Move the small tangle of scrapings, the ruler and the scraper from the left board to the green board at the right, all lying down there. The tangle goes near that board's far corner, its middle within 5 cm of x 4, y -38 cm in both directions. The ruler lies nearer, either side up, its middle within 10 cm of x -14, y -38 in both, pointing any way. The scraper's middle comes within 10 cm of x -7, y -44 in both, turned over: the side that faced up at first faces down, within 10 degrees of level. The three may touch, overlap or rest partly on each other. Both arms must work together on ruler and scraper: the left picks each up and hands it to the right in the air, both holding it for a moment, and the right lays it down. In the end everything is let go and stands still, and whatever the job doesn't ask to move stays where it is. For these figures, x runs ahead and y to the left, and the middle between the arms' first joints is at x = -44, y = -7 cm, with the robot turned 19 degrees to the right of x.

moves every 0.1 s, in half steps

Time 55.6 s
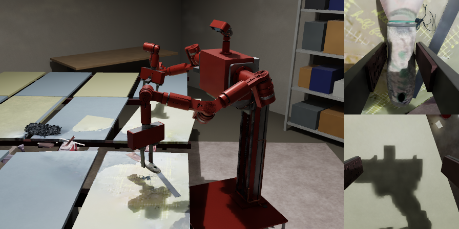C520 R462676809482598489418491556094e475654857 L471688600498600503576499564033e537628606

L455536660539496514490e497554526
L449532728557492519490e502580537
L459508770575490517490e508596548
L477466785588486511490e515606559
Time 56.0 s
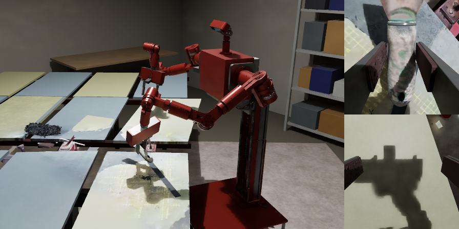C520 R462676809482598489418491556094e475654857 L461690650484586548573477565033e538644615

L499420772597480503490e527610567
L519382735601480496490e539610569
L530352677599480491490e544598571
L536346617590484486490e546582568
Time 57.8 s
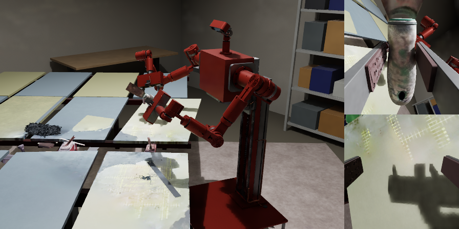C520 R470672766510582443411533532094e480667837 L469644701469501595554418519033e551674638

R553432283418484455500e563572385
R541420304420492452500e578564386
R525422332427500450500e588554392
R507432364437508452500e590542403
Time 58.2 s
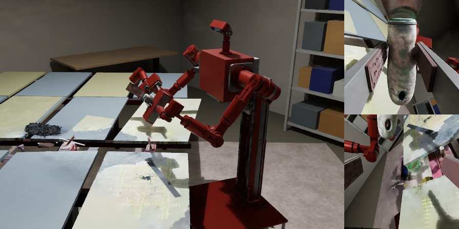C520 R476656726532529410429570497094e495680814 L469644701469501595554418519033e551674638

R498450395451512454500e584528420
R491468426464510464500e566516441
R496486458480506480500e540508466
R497496484495504492500e515504488
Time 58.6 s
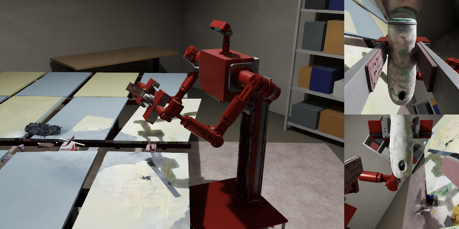C520 R475650713530501404445582484094e507684803 L469644701469501595554418519033e551674638

hold
hold
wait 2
R504498476e502496488
R514496431e507488464
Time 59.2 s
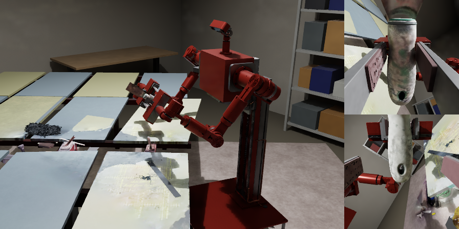C520 R475650708529501404446582484094e508683801 L469644701469501595554418519033e551674638

R519494424e508488460
R511494464e503492480
R503498492
hold
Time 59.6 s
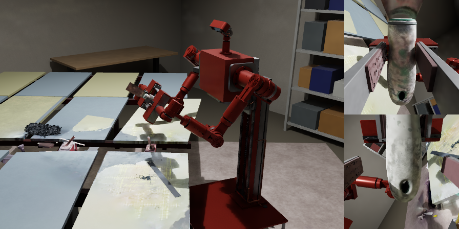C520 R478649700530500404446582484094e509682796 L469644701469501595554418519033e551674638

hold
hold
R500500500500500500460
R500500500500500500460
R500500500499500502460
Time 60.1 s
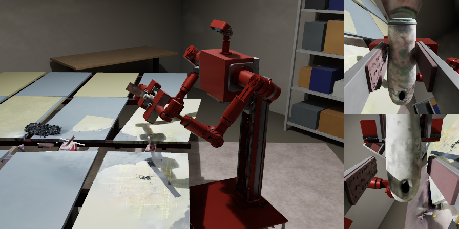C520 R478649700530500404445582483053e509682796 L469644701469501595554418519033e551674638

R500500500500500500460
R500500500500500500460
R500500500500500500464
R500500500500500500464
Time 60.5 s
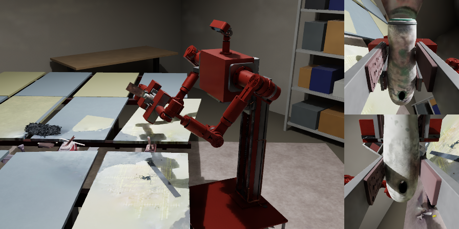C520 R478649700529501404445582484037e509682796 L469644702469501595554418518033e551674638

R500500500500500500464
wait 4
L500500500500500500524
L500500500500500500524
L500500500500500500517
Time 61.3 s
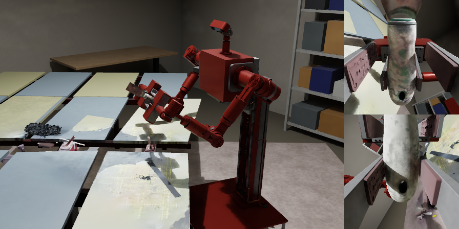C520 R478649700529501404445582484037e509682796 L469644702469501595554418519056e551674637

hold
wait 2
L506488483
L510474467
L513466454
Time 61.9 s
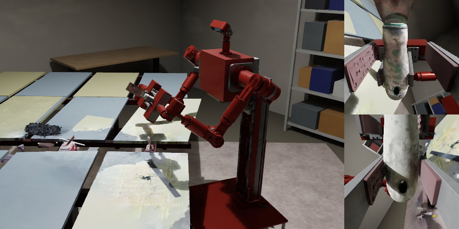C520 R478649700529501404445582484037e509682796 L471640697469501595554418518056e551674635

L517458447e500482442
L510474467e502488458
L501494492
hold
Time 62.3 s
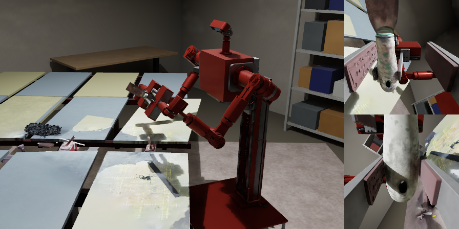C520 R478649700529501404445582484037e508682797 L472635691469501595555418519056e551672628

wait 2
R504510501504496508490e493498502
R513538505514490526490e475494510
R515576516528484551490e455488524
R503612539541476568490e436480534
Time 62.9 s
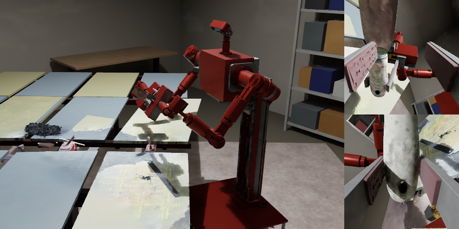C520 R480661703535524410426566489037e502680800 L472635691469501595555418519056e551672628

R480638572552470579490e423470542
R447646611562466582490e418462549
R416636648569464578490e414452554
R392612680575466570490e419446558
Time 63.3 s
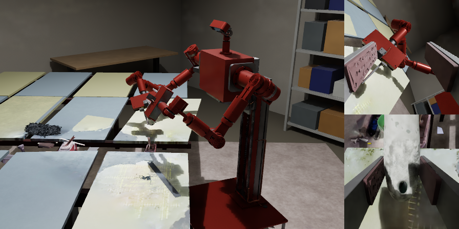C520 R468691730524580445403519485037e485671811 L472636691469501595554418519056e551672628

R382574697573470556490e428442559
R390538696568476542490e440446555
R407512675559484530490e453452547
R431494637546492521490e467462537
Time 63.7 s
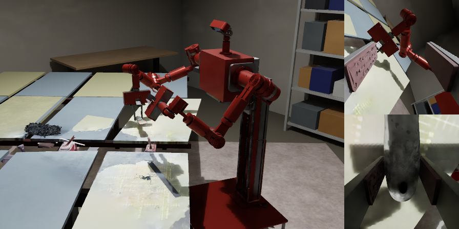C520 R447699769503600492404501472037e473661821 L472636691469501595554418519056e551672628

R462492580526496510490e481478523
R487496529509498503490e493492508
R498498506
hold
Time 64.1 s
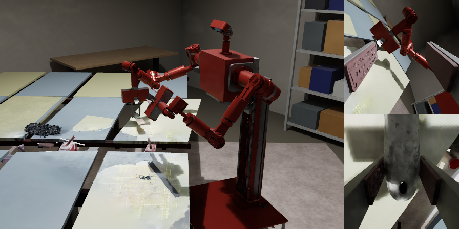C520 R443698776500600500405500470037e471659824 L472636691469501595554418519056e551672628

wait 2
R500508500
R500516500
R498520499
R500526500
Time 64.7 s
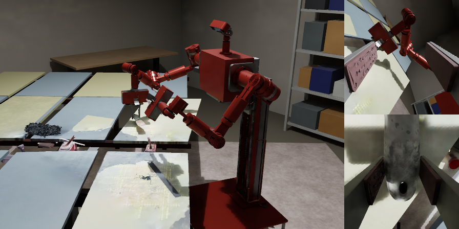C520 R443701776499600500405499470037e472660824 L472636691469501595554418519056e551672628

R500518500e514520490
R500514500e515520488
R503520499
R500518500
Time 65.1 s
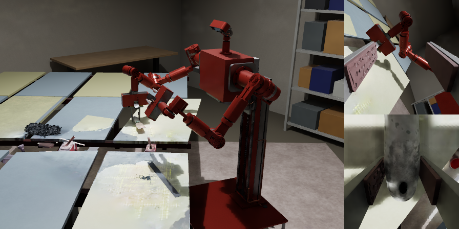C520 R443705777499600500404500471037e475663823 L472636691469501595554418519056e551672628

R500512500
R500504500498502499524
R500500500498500499524
R500500500500500500517e505504493
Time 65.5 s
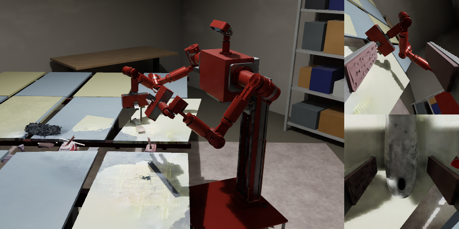C520 R443706777499600500404499471060e475664824 L472636691469501595554418519056e551672628

Re505504491
hold
hold
R500494500
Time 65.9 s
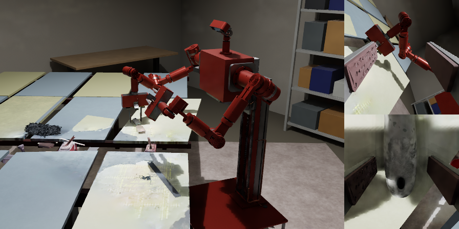C520 R443706777500600500404500471060e475664823 L472636691469501595554418519056e551672628

R500488500
R500476500
R500466500
R510454478
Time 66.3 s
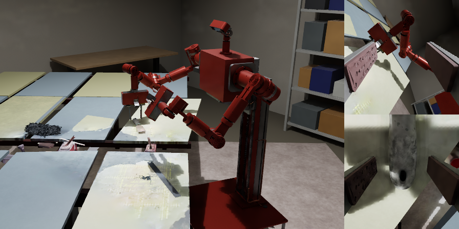C520 R443701776500600500404500471060e474662821 L472636691469501595554418519056e551672628

R520446456e496480441
R525444449e499478434
R525446448
R513468469
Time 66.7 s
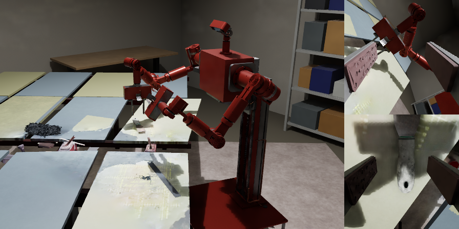C520 R448690766500600500404500470060e473657810 L472636691469501595554418519056e551672628

R503492492
hold
hold
R511492464490500498500e507502481
R544466373465500498500e524504441
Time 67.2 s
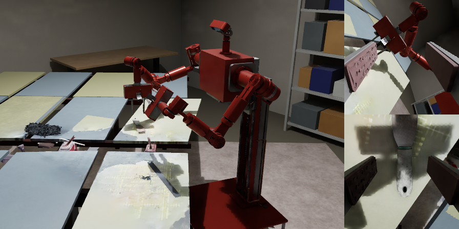C520 R450687758500600492404498472060e474656805 L472636691469501595554418519056e551672628

R586430287440502491500e546504402
R618396262428502480500e562500386
R622384298435502474500e567498399
R589412373457502478500e549496435
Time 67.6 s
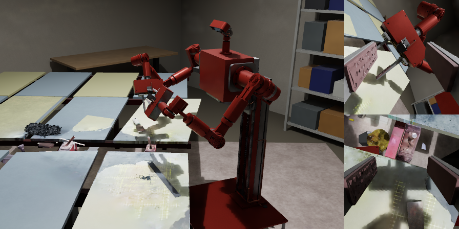C520 R473666715512585448403498475060e485656786 L472636691469501595554418519056e551672628

R539466452484500492500e522500476
R507494492
hold
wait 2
L500512500493502502500e498496493
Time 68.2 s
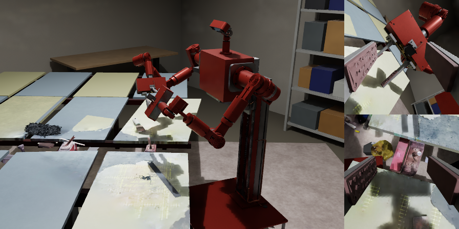C520 R476664711514582445403499475060e487656783 L473636692469502595555418519056e551671627

L501548498474504508500e495486473
L501594485450508516500e494472447
L502634458429514521500e493456425
L507662417413520522500e496442411
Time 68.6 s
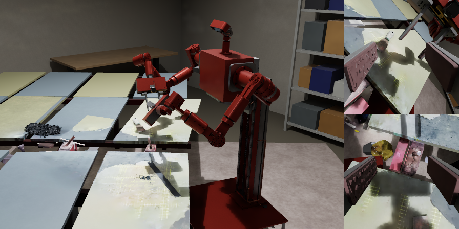C520 R476664711514582445403499475060e487656783 L473660686475538589567440544056e550664616

L513676364403524520500e501428403
L522668310399528514500e509420403
L535644268400532506500e516416410
L550608246407532498500e523416419
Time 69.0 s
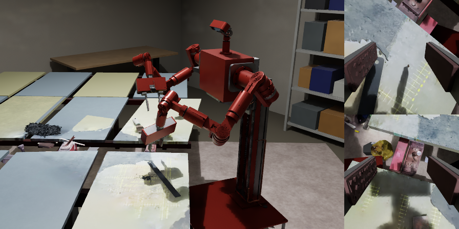C520 R476664711514582445403499475060e487656783 L480694643486589544584487553056e552647596

L560570245419528490500e530422430
L563536274435522487500e529434444
L555512324452516487500e525450460
L536502396474508490500e514470479
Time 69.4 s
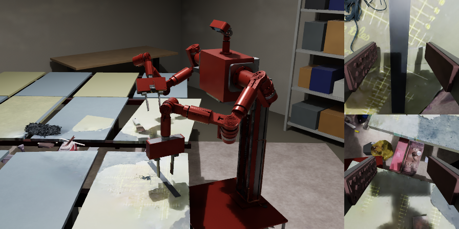C520 R476664711514582445403499475060e487656783 L492702600499600502591500542056e557635585

L514498462491502497500e505490493
L502498494
hold
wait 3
L499512496e502506501
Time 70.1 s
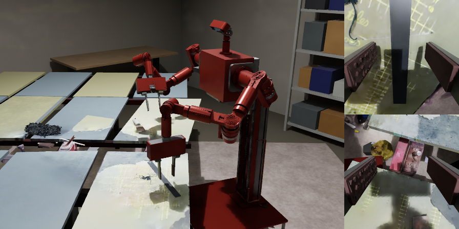C520 R476664711514582445403499475060e487656783 L493701597500600500591501542056e558634585

L501536492e506516502
L501540492e506518502
L501520496e504510501
hold
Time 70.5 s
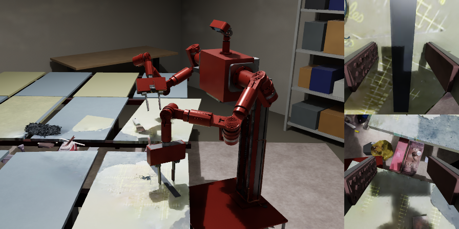C520 R476664711514582445403499475060e487656783 L493707596500600499591501542056e559636585

hold
hold
hold
L500502500500502500488
L500504500500502500488
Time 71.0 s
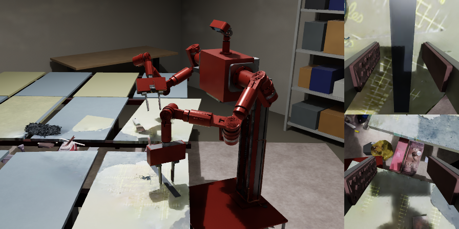C520 R476664711514582445403499475060e487656783 L493707595500600499591501541048e559636585

L500504500500500500495
L500504500e501522509
L500506500e500526511
L502506501
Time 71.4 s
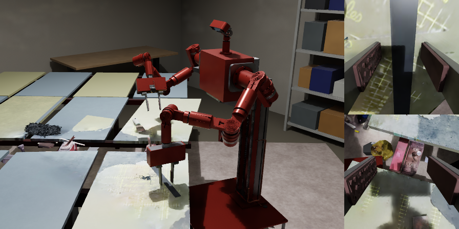C520 R476664711514582445403499475060e487656783 L493708595500600499591501541046e559639586

L502506501
L500504500
L500500500
hold
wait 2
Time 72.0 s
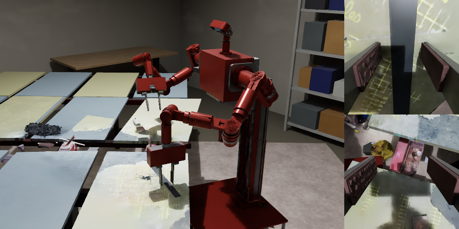C520 R476664711514582445403499475060e487656783 L493708595500600499591501541046e559640586

L500502500500500500491
L500504500500500500491
L500502500500500500460
L498502499500500500461
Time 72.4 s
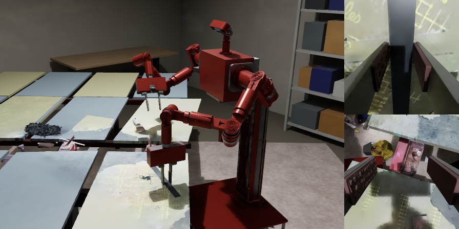C520 R476664711514582445403499475060e487656783 L493708596499600500591501541027e559640586

L502504501500500500475
L502500501500500500475
L500500500500500500475
L500494500
L500490500
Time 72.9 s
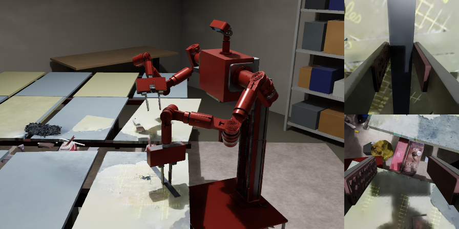C520 R476664711514582445403499475060e487656783 L493708596499600499591501541026e559639586

L500478500
L502466501
L497458520
L495456537
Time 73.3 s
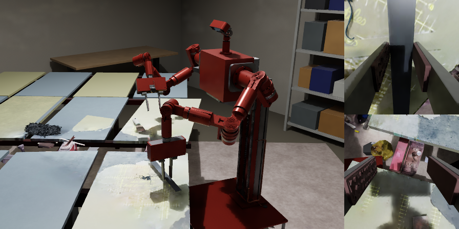C520 R476664711514582445403499475060e487656783 L494701598500600499591500541026e557637586

L495456543e477498517
L494456545e476500519
L495476526
L498494506
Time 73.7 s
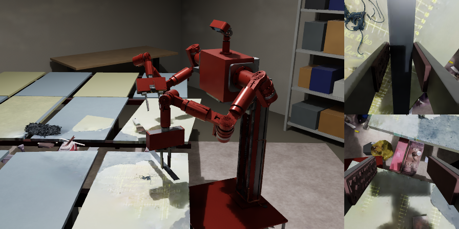C520 R476664711514582445403499475060e487656783 L492694606500600500591500540026e553636589

hold
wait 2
L496500511e493500508
L483496547503502499490e473502527
L467490592504504499490e449504552
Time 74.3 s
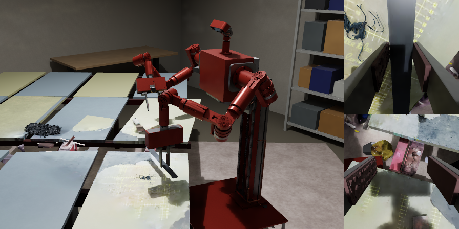C520 R476664711514582445403499475060e487656783 L490694612500600501592499540026e549637594

L459480630504506499490e432502575
L459470660503510497490e422494597
L464460676503512499490e420486614
L476452685500512500490e428480623
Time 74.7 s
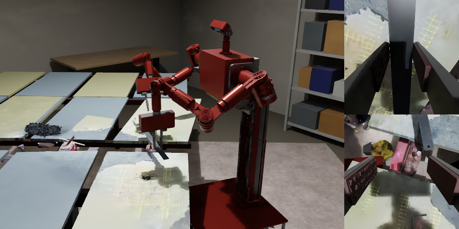C520 R476664711514582445403499475060e487656783 L482687647502600503594497534026e534635614

L488446679499514502490e439474627
L500446664497514503490e454472620
L510452636497510503490e468470605
L514460603497508501490e481476580
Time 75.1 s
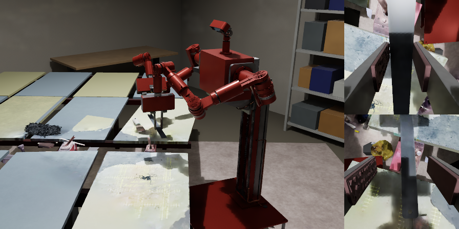C520 R476664711514582445403499475060e487656783 L482676679500600501596499526026e525630637

L510476561e490484550
L503490522e498494518
L499498502
hold
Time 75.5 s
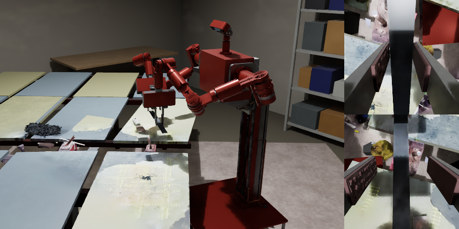C520 R476664711514582445403499475060e488657783 L483674684500600500597500525026e524628642

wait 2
R503524486e511514500
R512566460e532536499
R516574457e535538498
R509536480e517518500
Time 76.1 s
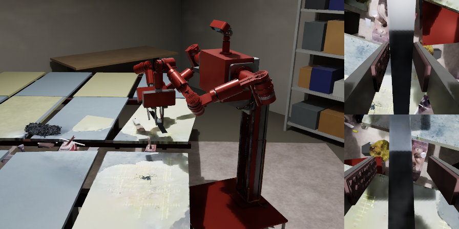C520 R477675705514582445403500476060e492662783 L483674684500600500597500525026e524628642

R503508497
hold
hold
hold
R500500500500498500460
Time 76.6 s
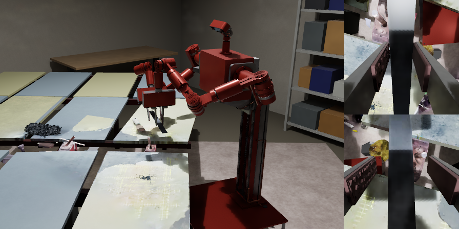C520 R477676705514582445403500476060e492662783 L483674684500600500597500525026e524628642

R500500500500498500460
R500500500500500500460
R500500500500500500474
R500500500500500500474
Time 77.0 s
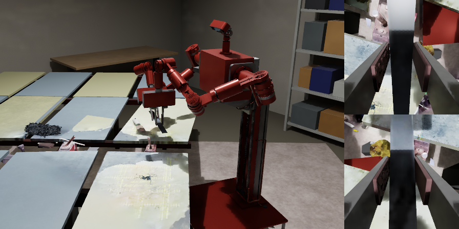C520 R477676705514582445403500475026e492662783 L483674684500600500597500526026e524628642

R500500500500500500474
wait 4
L500498500499500502540
L500496500499500502540
L502490501500500500540
L500484500500500500539
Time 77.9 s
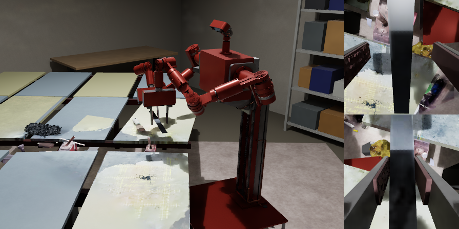C520 R477676705514582445403500475026e492662783 L483673684500600500597500525081e524627643

L500474500500500500522
L500466500500500500505e497486514
L500480500e498496512
L499496502
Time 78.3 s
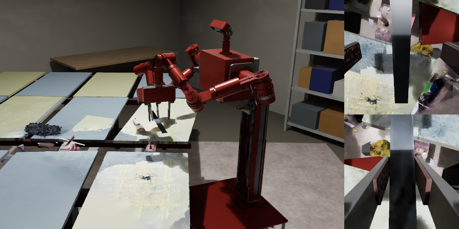C520 R477676705514582445403500475026e492663783 L483668684500600500597500525094e523625644

hold
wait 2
R495508513499500497490e500510511
R478528554496500494490e500534540
R466554605495502492490e503562580
